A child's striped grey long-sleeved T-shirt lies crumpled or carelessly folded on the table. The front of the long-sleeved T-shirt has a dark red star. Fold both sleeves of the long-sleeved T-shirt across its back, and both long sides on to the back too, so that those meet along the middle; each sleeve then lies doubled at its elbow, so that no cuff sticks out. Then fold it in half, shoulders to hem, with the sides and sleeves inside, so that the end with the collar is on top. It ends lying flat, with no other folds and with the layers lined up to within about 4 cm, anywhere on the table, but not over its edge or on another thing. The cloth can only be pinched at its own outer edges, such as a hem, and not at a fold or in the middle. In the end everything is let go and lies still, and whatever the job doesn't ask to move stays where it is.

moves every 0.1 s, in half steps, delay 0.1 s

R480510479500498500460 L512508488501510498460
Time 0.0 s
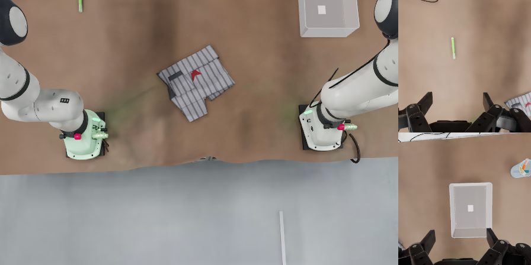C580 R640718472500600502600500500088e635661351 L367723459505600492600495504088e369661345

R462518458502496501460 L525516478502520497460
R444526438502494501460 L536524468503530495460
R454518442504496500477 L532516470503524495476
R451518431504498500493 L535512461504526493493
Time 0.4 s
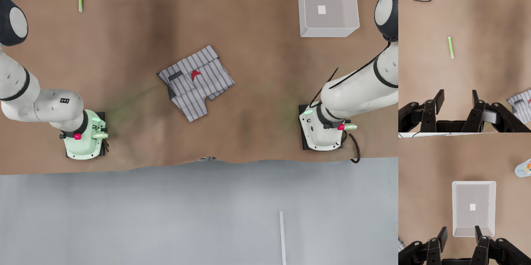C580 R635721469499600502600500503049e635660348 L369726458505599491600495497050e369661344

R451518423507498500500 L539510456507530492500
R444524415507498500500 L544512450507534492500
R458520430505498499500 L536508456507526492500
R457520427505498499500 L537510455507526492500
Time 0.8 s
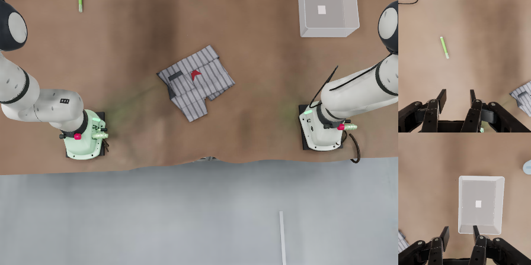C580 R626724460498600503600502506046e635657338 L374730454506599491598493482046e370659340

R456522426505498499500 L537512455507530492500
R447526421508498498500 L542516450505534491500
R459520436505500499500 L535510458505526491500
R460520431505498499500 L538510457507526492500
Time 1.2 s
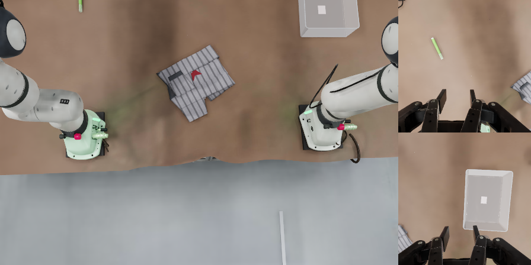C580 R618728452498600504600502508046e635656330 L379733449507599490595490469046e370658336

R457520427507498500500 L538510457507528492500
R449526422507498500500 L543514451508534491500
R459520436507500500500 L534508460507526492500
R456520434507498500500 L535510458507526492500
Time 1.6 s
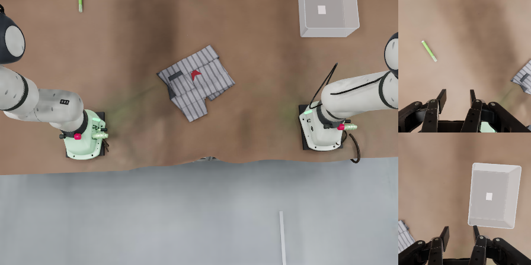C580 R612731443498600505599501511046e635656322 L384736445508599490589488457046e371657332

R454520430507498500500 L537510455507528492500
R445524425508498502500 L543514451506534490500
R458518437506500501500 L534508460505526491500
R456518434508498502500 L534510460507526492500
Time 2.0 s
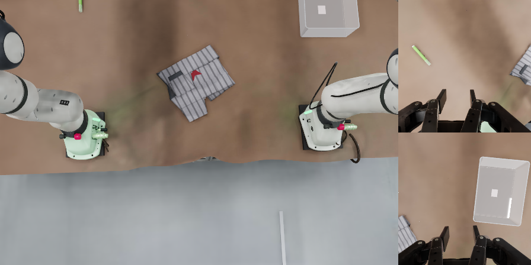C580 R605734436499600506599500513046e636656316 L388739441509599490584487447046e371657329

R453520432507498504500 L535510458508528491500
R442524423507498504500 L542514453508532491500
R454518437506500506500 L534508460507526492500
R451518435506500506500 L535508458507526492500
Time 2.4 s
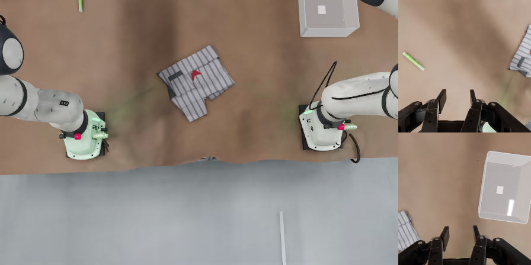C580 R598738427500600508599499516046e637657309 L393743437511599489575485435046e371656326

R448518431506500506500 L536510456508530491500
R439522423508498507500 L541514452508534491500
R453516439506500506500 L531508460507524492500
R453518434506500506500 L534508460507526492500
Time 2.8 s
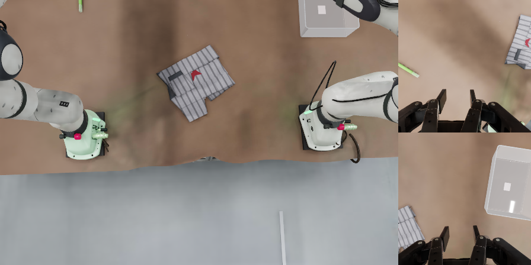C580 R590741419499600509598499519046e638658303 L398746432511599488565484426046e371656323

R451520431506500506500 L535508458508528491500
R441524424506498509500 L541512455506532490500
R456518438506500506500 L533508461507524492500
R457518436506500506500 L534508460507526492500
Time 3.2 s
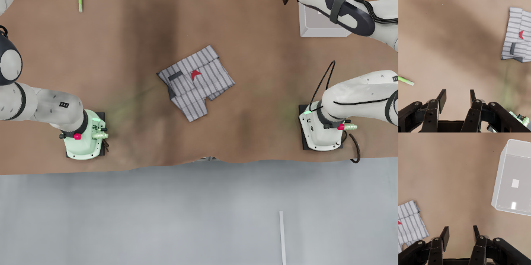C580 R583745411499599510598499521046e639660299 L403749428512598487554483418046e371656321

R453518434506500506500 L535510458508530491500
R442522425506498509500 L540512454508534491500
R456516441506500506500 L530506462508524491500
R458518437506498506500 L531508460508526491500
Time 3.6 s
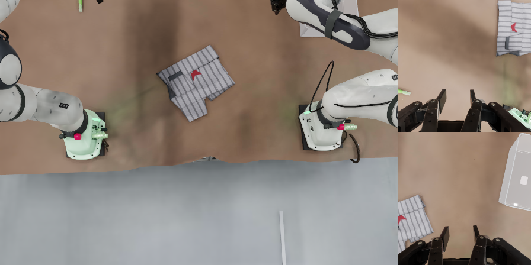C580 R575748403498599511597499523046e640661295 L408752424513598487542482411046e371656319

R455518435506498506500 L535508458508528491500
R444522426505498508500 L540512454506532490500
R459516440505500508500 L531506460507524492500
R459516440506500506500 L531508460507526492500
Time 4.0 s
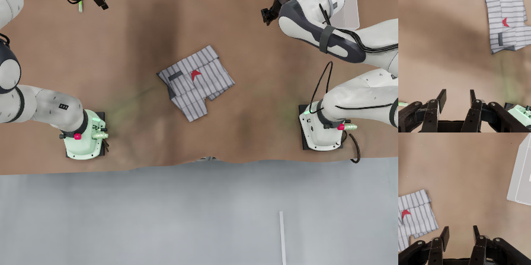C580 R568752395497599512596499526046e642662293 L412755420514598485530482406046e371656318

R457518436506500506500 L534508460508528491500
R446522427506498506500 L539512456507532488500
R460516443505500508500 L530506462506524490500
R461518441505500508500 L530508462508526491500
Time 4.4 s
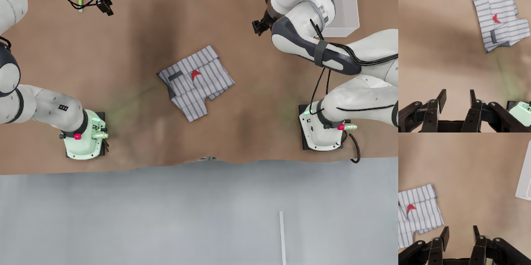C580 R560755387497599514596499529046e643663291 L417758415515598484517482403046e371656317

R459518440505500508500 L534508460508528491500
R449522429506498506500 L539512456508532491500
R461516444506500506500 L530506462507524492500
R460518443506500506500 L530506462507526492500
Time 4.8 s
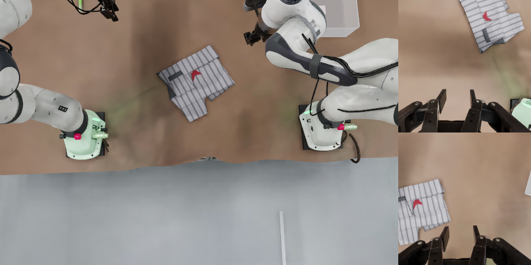C580 R553758379496599515595499531046e643663290 L422762411514598483504483402046e371656316

R456520441503500507500 L531506460506528490500
R448524431503498507500 L539510456507532488500
R460518446503500507500 L529506464506524490500
R456522445501500505500 L530508462508526491500
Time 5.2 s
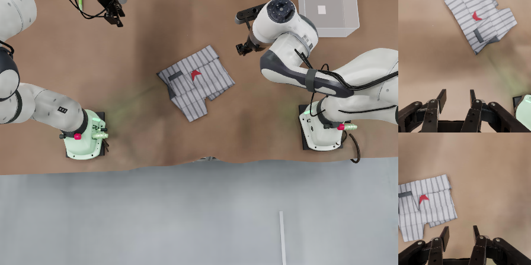C580 R546761370495598518594499533046e643664289 L427765407515597482491483402046e372656316

R451526442501500505500 L531508460508528491500
R440532433500498504500 L536510456506532490500
R453526446 L529506464506524490500
R448524443497498505500 L529506464506526490500
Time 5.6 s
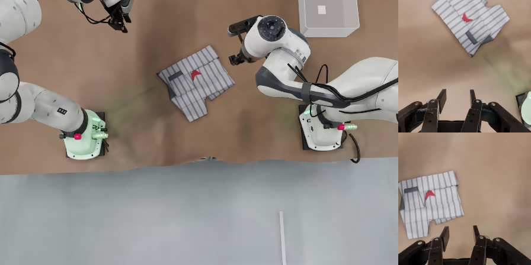C580 R540765363494598520594498535046e642664289 L431768402515597481477484404046e372656316

R440522440497498505500 L532510463506528490500
R430524430499498506500 L537514459506532490500
R444518443497498505500 L530508466505524491500
R442520441497498505500 L530510466505526491500
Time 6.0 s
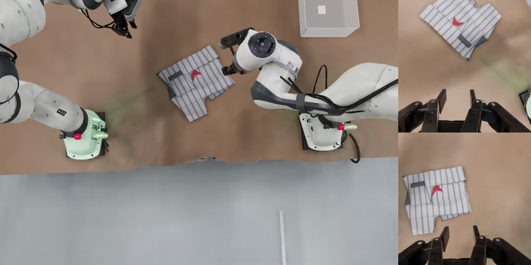C580 R533768355493597522593499538046e640663291 L436770398515597480464486408046e372656315

R440520440497498505500 L532512466506528490500
R431524433 L539518463506532490500
R445518448 L530514469505524491500
R443518451499498502500 L533516469505526491500
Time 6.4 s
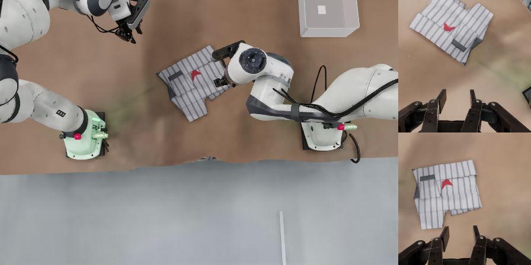C580 R527771346491597521592500539046e637662292 L439772394515597480454488412046e372656315

R441518455 L536518468503528490500
R432522450502496501500 L542522465503532490500
R446516462 L533518473502524492500
R443518459502498501500 L534522474502526492500
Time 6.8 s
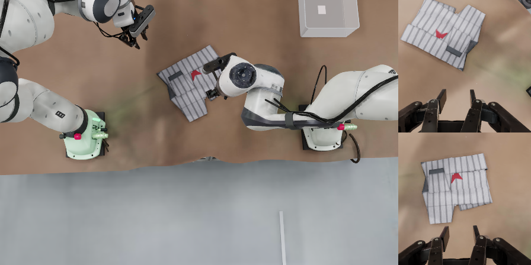C580 R520775338490597521591501542046e632661295 L444775389514597479442491419046e373656315

R440518457502498501500 L538524472502528492500
R432522447503496502500 L545528469503532490500
R445516460 L536522475502524492500
R442516458 L537524473502526492500
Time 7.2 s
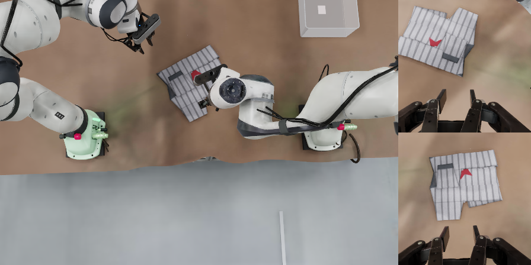C580 R512779329489597523590500544046e624660299 L449778384514597478431493428046e374656317

R436518454499498502500 L538524472501528491500
R432520447501496503500 L540526468501530491500
R442512453 L534522474502524492500
R447504461 L532520477502522492500
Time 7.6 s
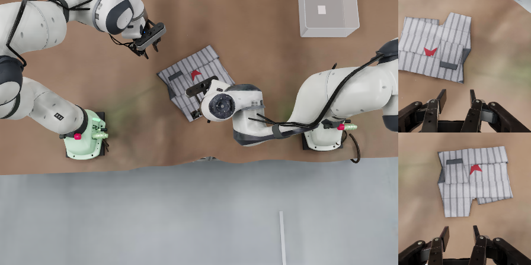C580 R504783321489596524589499546046e617661304 L453781380513596477422495437046e376656318

R454500472 L529518480502520492500
R459502475502498504500 L525516482501520494500
R464506478 L522514483501516494500
R468508483 L520512486501514494500
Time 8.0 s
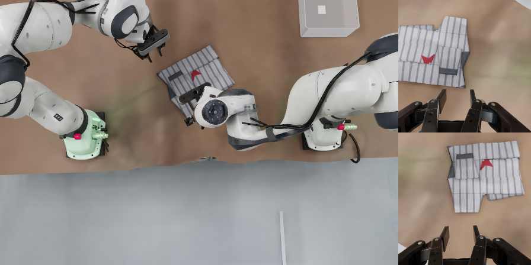C580 R500784316488597521588501548046e612661304 L456783378512596477417497444046e378656320

R470508491506500501500 L521510489500512493500
R470508496508500502500 L518508490500512493500
R471508499508500502500 L518508490501510494500
R471508499506500501500 L518508490500510496500
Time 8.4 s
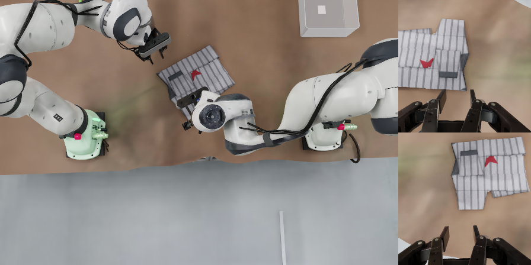C580 R498785313487597522588501548046e611663302 L457785377512596476414498448046e378656320

R472508497506500501500 L518508490500510496500
R474506501 L516506493500508496500
R479504504 L514504497500506496500
R481502507 L513502498500504496500
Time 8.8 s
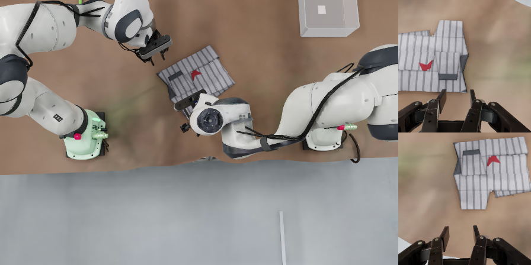C580 R496785312487597522588501548046e609664299 L458785375511596476413498450046e379656321

R484502507 L513502498500504496500
R484502507 L513502498500504496500
R484502507 L510502499
R487502506 L507502500
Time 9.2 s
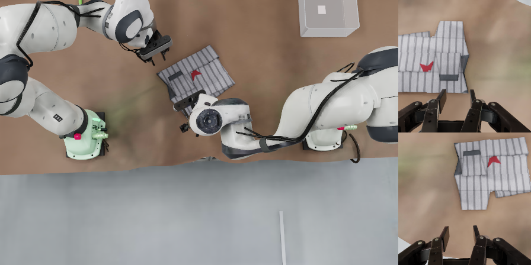C580 R495785312487597522588501548046e609665298 L459785375512596476412499452046e379656321

R490502505 L504500500
R496502502
hold
hold
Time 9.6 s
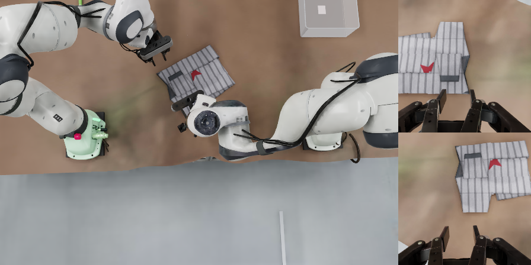C580 R494786313487596525588500548046e608666295 L460786375513596476412500452046e379656321

R503496499
R503496499
R503496499
R504498498
R504498498
R504498498
R504498498
R504498498
R504498498
R504498498
R504498498
R504498498
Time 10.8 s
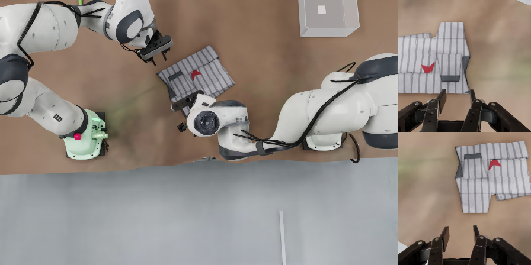C580 R494786313487596525588500548046e608666295 L460785375513596476412500452046e379656321

hold
hold
hold
hold
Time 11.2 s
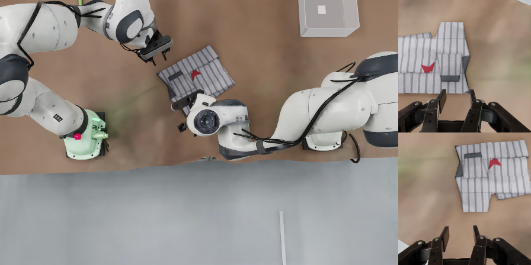C580 R494785313487596524588500548046e608666296 L460785375513596476412500452046e380656321

hold
R497526512500494500493 L511524486505502503493
R491550523498488499493 L524548472513504506493
R484572535497486498493 L533568461518506509493
R475586546498486499500 L531584456522506511500
R471592552500486500500 L527588456522508513500
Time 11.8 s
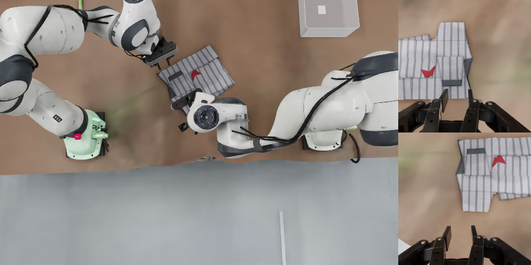C580 R494790314487597519585500553039e605667296 L465791371511597480411501455038e383657323

R470592550503486499500 L523584462523508512500
R470596545504488500500 L521582469522506511500
R469590540504488500500 L518576474520504510500
R470576531503492502500 L511564481515504507500
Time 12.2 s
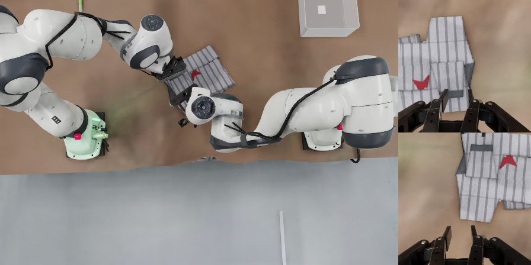C580 R492803321487598516580500560038e597671295 L470804364504599490409499459038e391659329

R468568525503494502500 L505556489511502505500
R470558519 L502546497509500501500
R470552515 L501540503507500500500
R472542511 L500528504507500500500
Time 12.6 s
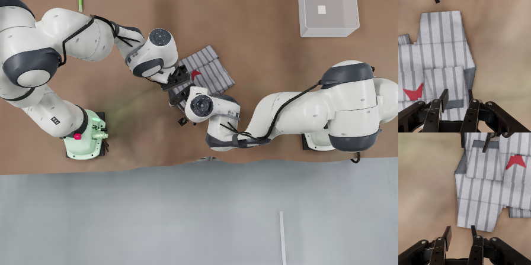C580 R491811324487598516578500562038e591675294 L472813361502600493408499460038e397662334

R475538511 L497524505507500500500
R475536511 L497520505505498499500
R476536509 L498518508
R477536512 L496520507
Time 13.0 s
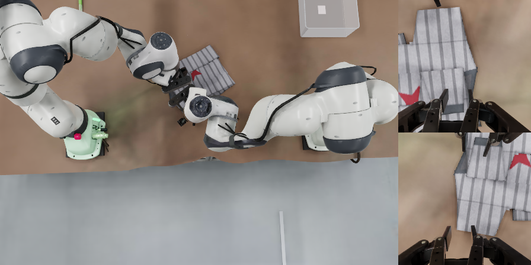C580 R490814324487598516578500562038e589677294 L472816361502600493408499460038e399663336

R477536512 L496520507
R477536512 L496520507
R478532510 L497516505
R479526508 L499510506
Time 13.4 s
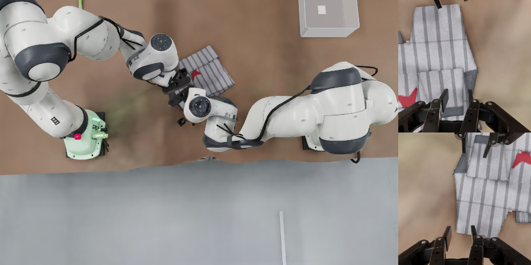C580 R490816325487598516578500562038e587679293 L472819361502600493408499460038e400664338

R480522506 L499504506
R480518506 L499500509
R482518506 L499498509506500501500
R484516507 L499498509506500501500
